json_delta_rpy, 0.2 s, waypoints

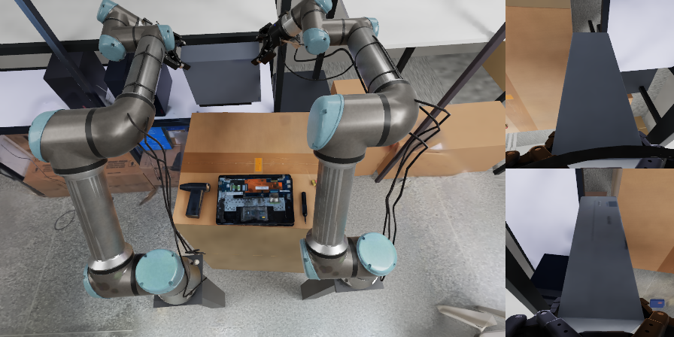R 749 -11 308, 14 71 -69, -99 7 -13, 87. L 764 232 291, 5 -72 -69, 99 -4 11, 87. Camera -143 40 1021, 48 -2 -88, -7 -100 -2

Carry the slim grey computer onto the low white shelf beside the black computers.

{"right": {"position": {"x": 19.4, "y": 28.2, "z": -8.6}, "rotation": {"roll": -0.1, "pitch": -1.2, "yaw": 0.1}, "grip": 0.75}, "left": {"position": {"x": 18.4, "y": 29.2, "z": -5.9}, "rotation": {"roll": -0.4, "pitch": -1.4, "yaw": 0.1}, "grip": 0.74}}
